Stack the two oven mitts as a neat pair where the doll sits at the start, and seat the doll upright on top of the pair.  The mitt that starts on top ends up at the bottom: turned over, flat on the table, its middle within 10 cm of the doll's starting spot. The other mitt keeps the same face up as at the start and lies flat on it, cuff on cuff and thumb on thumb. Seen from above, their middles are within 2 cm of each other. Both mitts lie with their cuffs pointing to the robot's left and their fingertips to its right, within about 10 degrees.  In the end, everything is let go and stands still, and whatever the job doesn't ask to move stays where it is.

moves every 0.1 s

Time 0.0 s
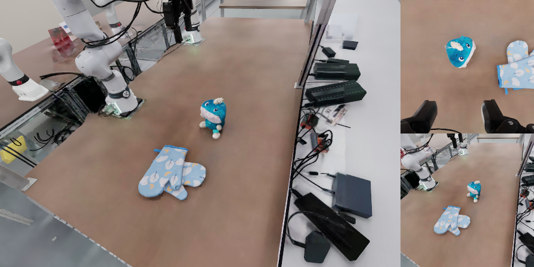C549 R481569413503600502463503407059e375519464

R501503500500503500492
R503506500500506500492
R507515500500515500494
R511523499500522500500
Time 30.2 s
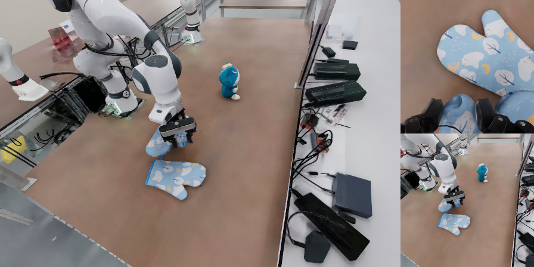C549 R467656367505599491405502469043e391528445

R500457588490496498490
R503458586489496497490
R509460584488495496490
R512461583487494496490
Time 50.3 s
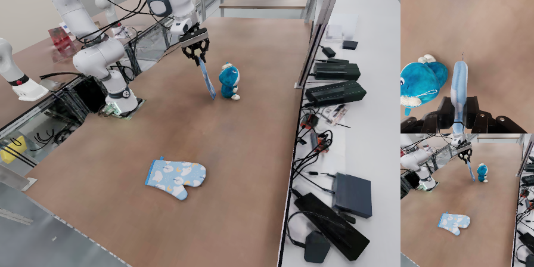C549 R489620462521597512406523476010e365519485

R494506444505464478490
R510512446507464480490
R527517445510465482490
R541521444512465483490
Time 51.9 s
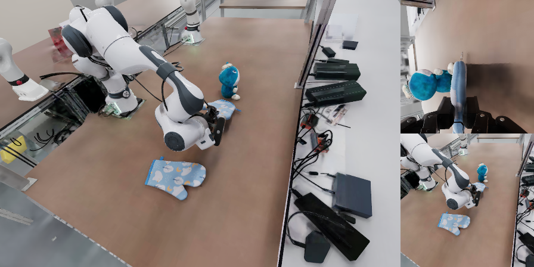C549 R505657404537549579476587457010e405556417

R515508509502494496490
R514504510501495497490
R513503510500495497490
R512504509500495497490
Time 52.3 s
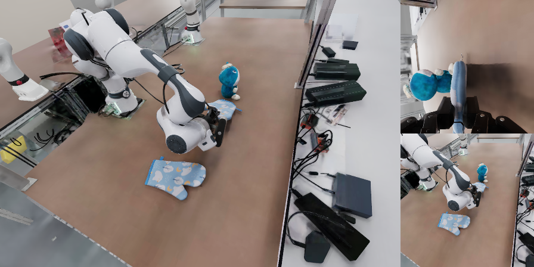C549 R506658404537548580477588458010e405558416

R511504509500495497490
R511504509500495497490
R511504508500495497490
R511504508500495497490
R511504508500495498490
R511504508500495498490
R510504508501495498490
R510504508501495498490
R510505508501495498490
R510504508501495498490
R510504508501495498490
R510504508501495498526
R510504508501495498525
R510504508501495498525
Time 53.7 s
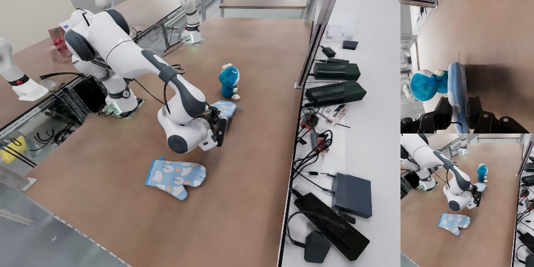C549 R507658404537547580478588458020e406559416

R508503507500496498518
R505501505500496498512
R501498501500497499506
R498496499
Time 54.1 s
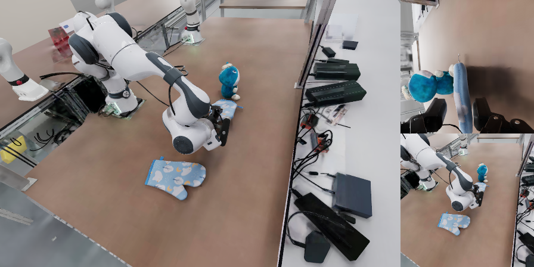C549 R509660406536546581480589458036e407561415

R497495499
R496495499
R496495500
R496495500
R496495500
R496495500
R495500499
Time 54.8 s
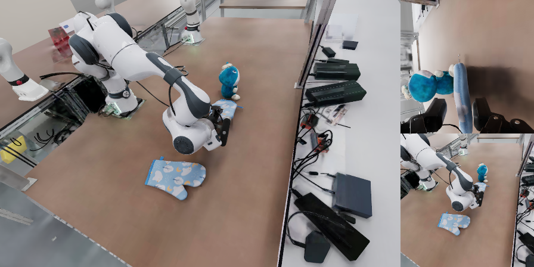C549 R509660406536547581481588458036e407562415

R495506497
R494518493
R493528489
R492535487
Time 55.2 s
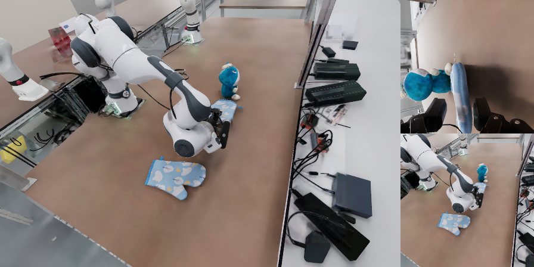C549 R508664405535547581481588457036e408565414

R493537487499500500500
R495535488
R498532489497500500500
R500525489495500501500
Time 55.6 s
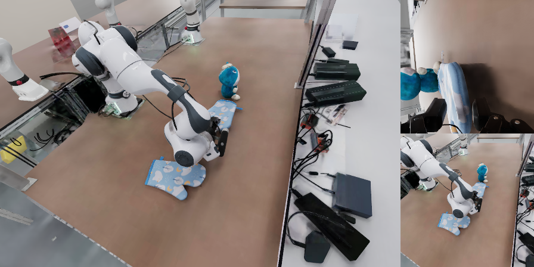C549 R506674403534547582480588457036e409571411

R500520489494501501500
R498513485492501502500
R496509482490500503500
R492506475487500505500
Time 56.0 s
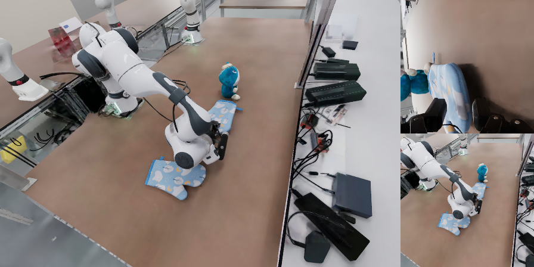C549 R505678399533552579479586453035e410572411

R489504469484500506500
R487503470484501507500
R487503473485502507500
R490502483489502506500
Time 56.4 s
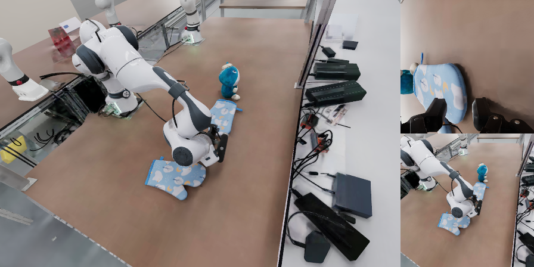C549 R503679391531562572477578442035e410570412

R492501492493502505500
R493500498496502504500
R494500500497503504500
R494500500498503504500
R494500500498503503500
R494500500498503503500
R494500500498503503500
R494500500498503503500
R494500500498503503500
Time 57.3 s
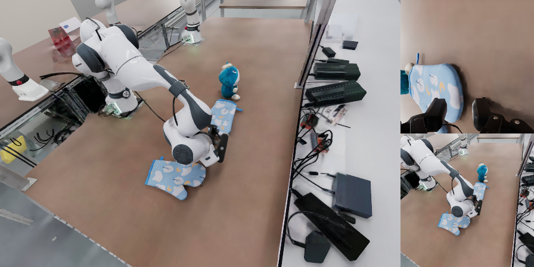C549 R503679390530564570477576440035e410569413

R494500500498503503500
R494500501498502503500
R495500502499501502500
R497499503
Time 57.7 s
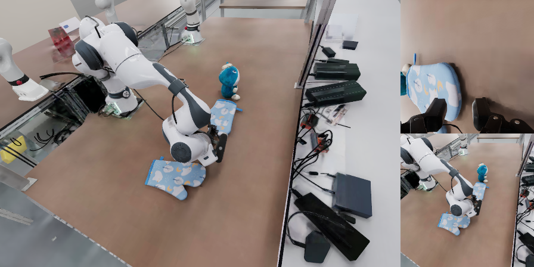C549 R502680389530566569474575439035e410567414

R498499502
R499499502
hold
hold
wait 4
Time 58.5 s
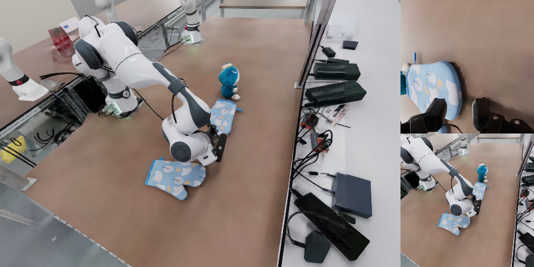C549 R501679390529566569474575439035e410567414

hold
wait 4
R497498494498501502515
R494495489496502503515
R486487473490505507513
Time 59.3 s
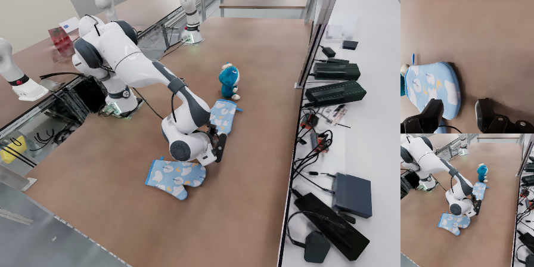C549 R501679388529568567471573438047e410565415

R478480460485507510507
R469473446480510514500
R463468438477512516500
R459472433477512517500
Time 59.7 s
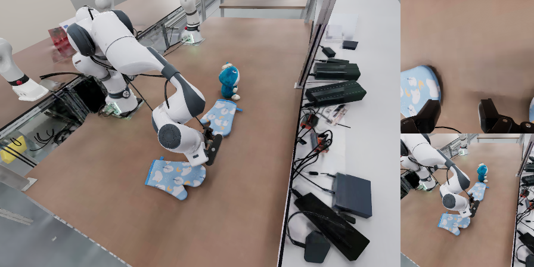C549 R492672370525584548456554428051e408557419

R458478432478512516500
R457489430479511515500
R457498428481510515500
R457504427482510515500
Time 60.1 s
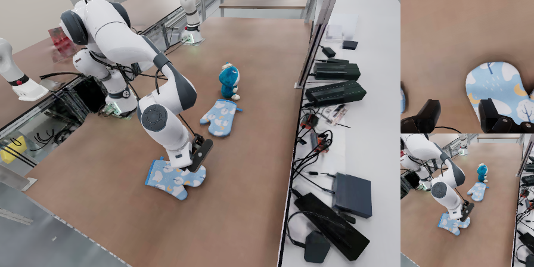C549 R479666348515596525440529425051e406551422

R459506425482510514500
R466506428483509513500
R472507431484507512500
R483510447488505510500
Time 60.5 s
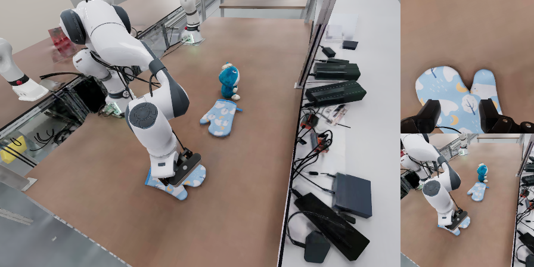C549 R466665328505600507430508429051e406552421

R491511459491503508500
R499512475495502505500
R503511485497500503500
R505510490
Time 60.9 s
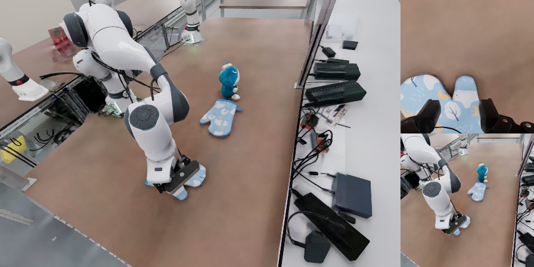C549 R463665321502600501428502430051e407555420

R505509493
R505509493
R504509494
R504510494
R504510494
R504510494
R504510494
R504510494
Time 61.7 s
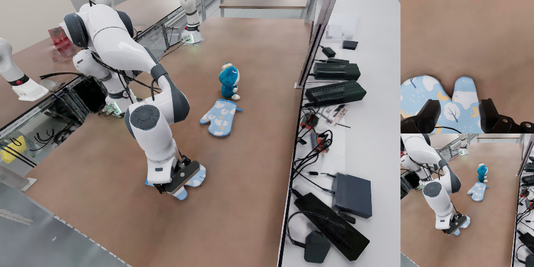C549 R463666321501600500428501430051e408555420

R504509495
R504506496
R502503498
hold
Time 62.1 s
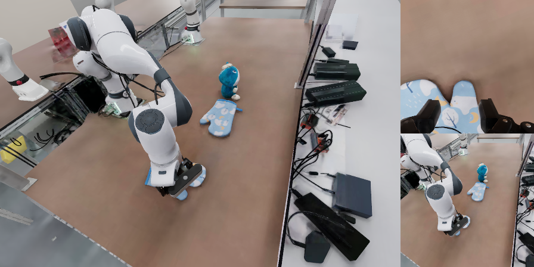C549 R464668319500600500429500430051e409558419

R500498500
R500497500
R500498501
R499498501
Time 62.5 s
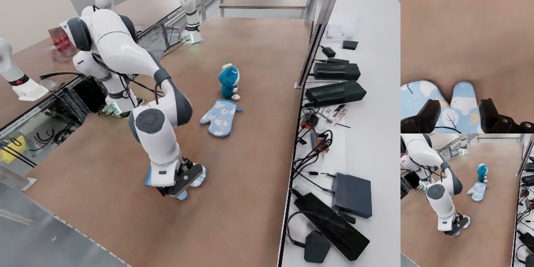C549 R465668319500600499429500430051e409558419

R499499502
R499499502
R499499502
R499499502
R499499502
R500504500
R501508499
R503522496
R505533492
R507541490
